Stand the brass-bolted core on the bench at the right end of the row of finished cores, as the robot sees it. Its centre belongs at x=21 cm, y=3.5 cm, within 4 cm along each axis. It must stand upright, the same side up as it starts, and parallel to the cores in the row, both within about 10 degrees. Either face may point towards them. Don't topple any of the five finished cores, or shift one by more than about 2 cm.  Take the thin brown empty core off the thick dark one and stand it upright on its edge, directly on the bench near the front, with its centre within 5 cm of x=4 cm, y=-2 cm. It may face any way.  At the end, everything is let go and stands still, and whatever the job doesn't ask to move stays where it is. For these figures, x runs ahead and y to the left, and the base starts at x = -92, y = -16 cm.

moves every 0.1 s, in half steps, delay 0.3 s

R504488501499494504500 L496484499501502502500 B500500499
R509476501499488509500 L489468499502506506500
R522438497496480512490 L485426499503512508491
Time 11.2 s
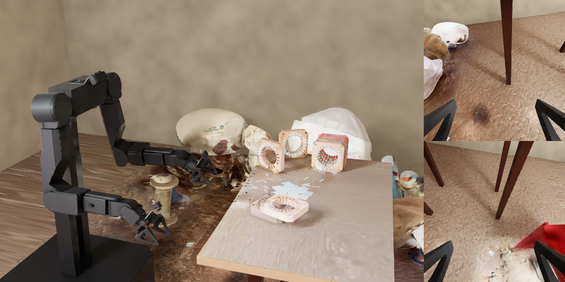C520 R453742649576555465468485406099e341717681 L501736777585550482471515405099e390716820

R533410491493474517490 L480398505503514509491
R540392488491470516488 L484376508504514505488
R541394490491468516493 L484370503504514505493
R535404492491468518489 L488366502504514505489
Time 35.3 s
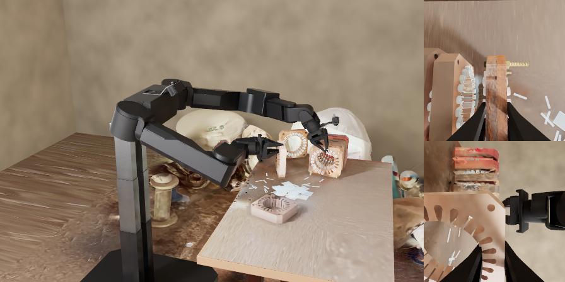C520 R571672712599502512502400497023e508652632 L615674707551584483468501405022e546632777

R496504501
R498504501
hold
hold
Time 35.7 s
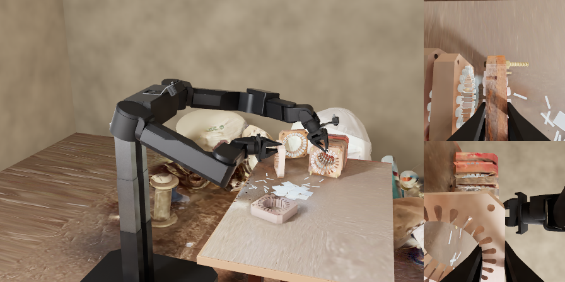C520 R570672713599502513502400497023e508652632 L615674707551584483468501405022e546632777

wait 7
R500504500500500500540 L501500502500500500516
R500504500500500500540 L501500502500500500516
R501504497498500501540 L501500502500500500515
R506508487496504501538
R507508485498504501524
R508506487498502501511
R507506489
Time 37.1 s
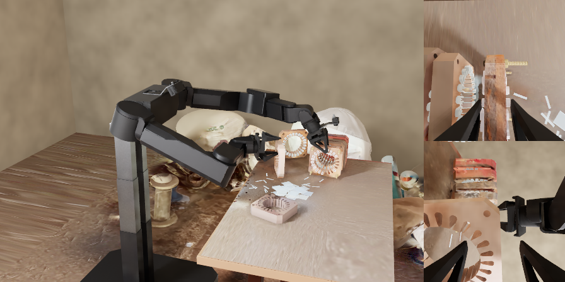C520 R569671715599501515502400496076e508652633 L615674707551584483468501405037e546632777

R505504490
R504504488
R505502490
R504502494
hold
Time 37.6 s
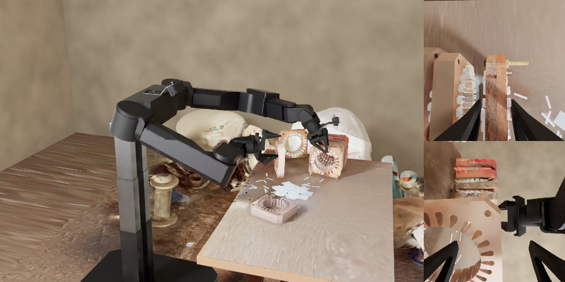C520 R569671714599501514502400496086e508652633 L615674708551584483468501405037e546632777

R492500501 L498488501
R481498500 L496480501
R462498500 L489460504
R448498501 L484442501
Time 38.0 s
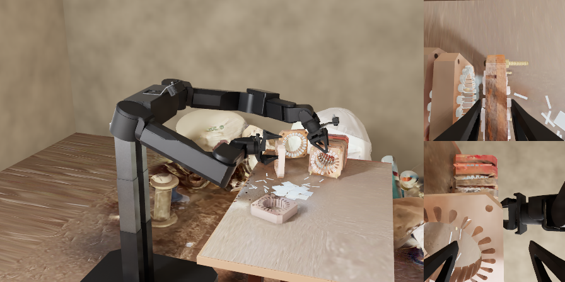C520 R570671713599501513502400496086e508652632 L615674708551584483468501405037e546631777

R456504507 L489450498
R461504509e490522491 L487464498499502496513
R466498505e489522491 L481474500500502500513
R465496502 L480472503502502499507
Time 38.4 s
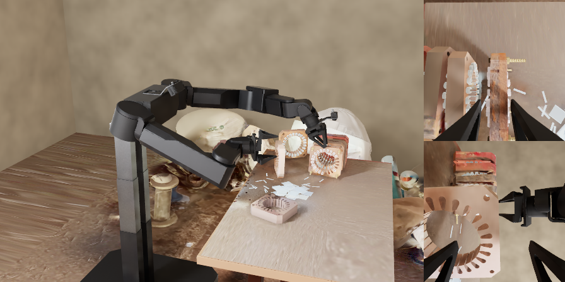C520 R564671712599501512502400496086e507653630 L613666709551584483468501405037e546628779

R473486501 L485468501
R478486503 L487476498
R484490503 L491486499
R486492503e492520494 L492488501499500498506
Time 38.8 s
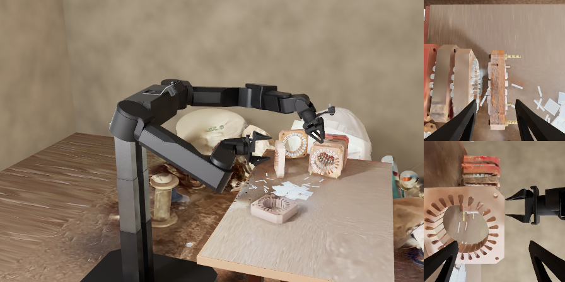C520 R558672712599502513503400497086e505656629 L610662710551585483468501405048e545626781

R484492501e489524493 L492484503499500498506
R481492500 L490482501
R482488502 L490478501
R488486502 L493484498e497476503
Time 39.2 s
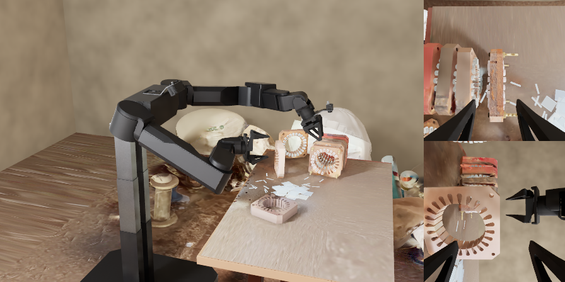C520 R556672712599502513503400498086e505657628 L608661710551585483468500405053e545624782

R492488501e492514496 L497490497e498478501
R494490502e493514498 L500492500
R494496500
R494496502
